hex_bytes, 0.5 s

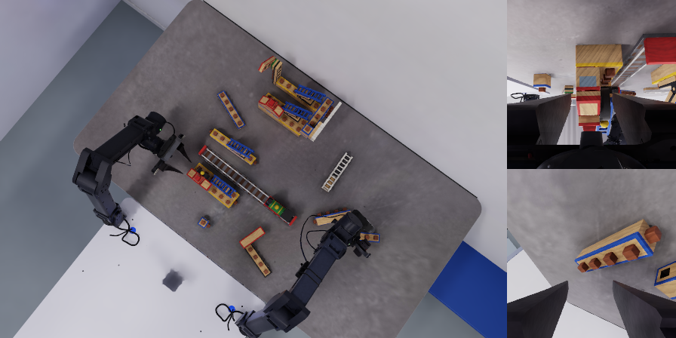R 359 1438 -51, 64 77 -3, -54 47 70, 48. L -257 1447 202, 68 53 -50, 61 -3 79, 45. Camera 1526, -1 99 13, 100 1 0

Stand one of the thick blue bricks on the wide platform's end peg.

7C87BB81A7C981C3947438038008027FD80A7FF7D2
